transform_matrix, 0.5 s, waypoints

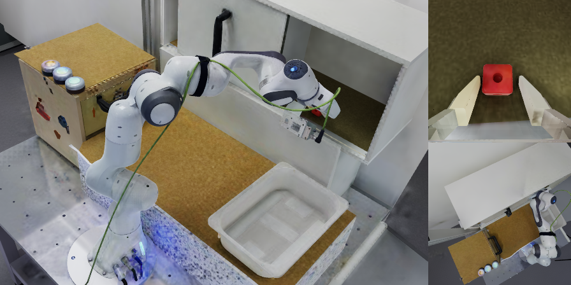R 676 -284 437, 64 -3 -77, -4 -100 1, 54. Camera -610 -876 1437, 58 48 -66, 68 -73 6
matrix: 0.768 -0.036 0.640 0.676 -0.021 -0.999 -0.031 -0.284 0.640 0.010 -0.768 0.437; gripper: 0.054

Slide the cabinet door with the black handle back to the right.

matrix: 0.769 0.005 0.640 0.579 0.003 -1.000 0.004 -0.267 0.640 -0.001 -0.769 0.506; gripper: 0.051
